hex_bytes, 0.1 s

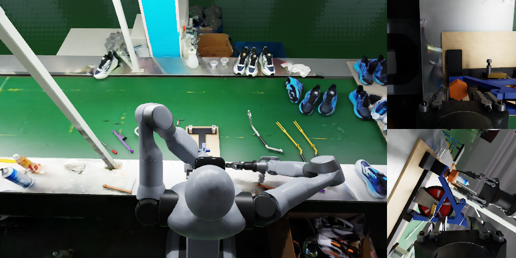R 162 1194 512, -100 6 6, -8 -85 -51, 39. L 45 1242 447, 7 99 9, 0 -9 100, 37. Camera 1330, -1 84 54, 100 1 0

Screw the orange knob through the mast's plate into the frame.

8008008008008008009168047FE7FE801805A45FFF
